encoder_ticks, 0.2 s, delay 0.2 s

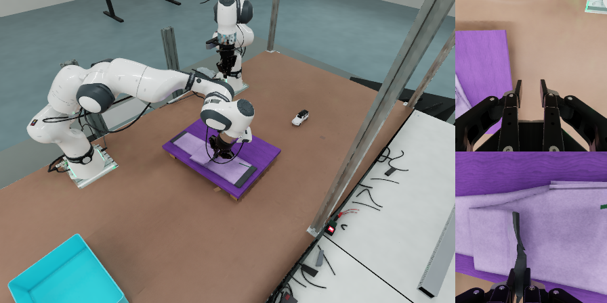R joints 32 42 6 -72 6 94 -61, 492 -105 168, -39 -3 -92, 92 10 -39, 12. L joints -31 -38 -18 -148 -12 111 134, 220 243 313, 0 0 -100, -7 100 0, 30. Camera 1064 -630 1018, -47 49 -73, 72 69 0
2409,2521,2114,1232,2122,3114,1352,12,1696,1615,1848,364,1913,3316,3575,30

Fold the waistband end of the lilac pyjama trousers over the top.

2408,2517,2113,1224,2123,3116,1353,0,1696,1615,1848,364,1913,3316,3575,30
